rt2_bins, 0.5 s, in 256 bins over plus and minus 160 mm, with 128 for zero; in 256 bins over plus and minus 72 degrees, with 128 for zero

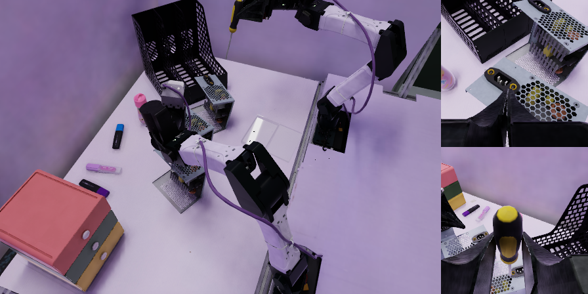R 355 -282 399, 82 55 14, 56 -83 -7, 26. L 448 -16 204, 21 -96 -18, -98 -21 -4, 0. Camera 84 595 942, 21 -57 -80, -94 -35 0

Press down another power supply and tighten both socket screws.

0 128 128 128 128 128 128 255 127 128 120 130 131 128 255
